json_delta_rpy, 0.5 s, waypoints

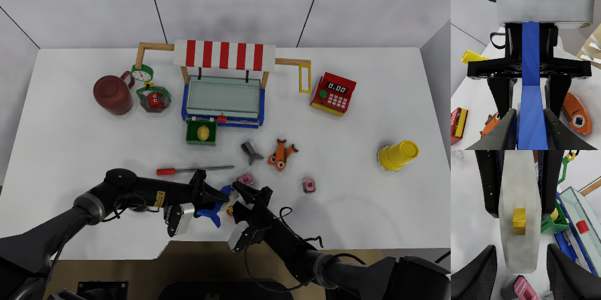R 244 -23 64, 72 62 -31, 61 -35 71, 41. L 217 8 103, -8 -92 -39, -61 36 -70, 20. Camera 127 2 757, 31 -1 -95, -2 -100 0

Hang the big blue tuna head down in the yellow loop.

{"right": {"position": {"x": 3.4, "y": 3.3, "z": -2.0}, "rotation": {"roll": 0.1, "pitch": -0.2, "yaw": 0.4}, "grip": 0.40}, "left": {"position": {"x": 0.2, "y": -0.1, "z": 0.3}, "rotation": {"roll": -0.1, "pitch": 0.0, "yaw": 0.0}, "grip": 0.15}}
